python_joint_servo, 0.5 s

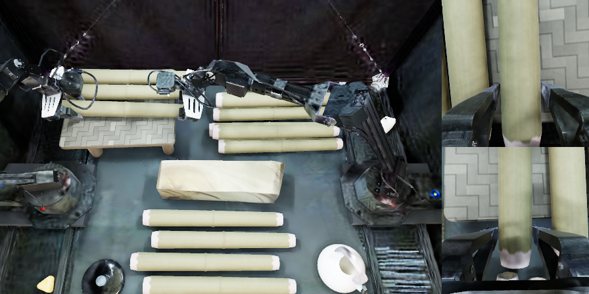R joints -26 38 -31 12 55 -30, 232 117 128, 5 48 -88, 100 0 5, 42. L joints 98 -22 47 -27 66 110, 233 413 137, 8 -41 -91, -100 1 -9, 46. Camera -303 17 959, 44 -2 -90, -1 -100 2
right.servo_j([-0.446, 0.662, -0.543, 0.201, 0.963, -0.518])
right.gripper.move(0.042)
left.servo_j([1.711, -0.381, 0.816, -0.473, 1.145, 1.921])
left.gripper.move(0.046)

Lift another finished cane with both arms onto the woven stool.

right.servo_j([-0.447, 0.647, -0.527, 0.204, 0.949, -0.524])
right.gripper.move(0.029)
left.servo_j([1.727, -0.369, 0.821, -0.475, 1.133, 1.914])
left.gripper.move(0.029)
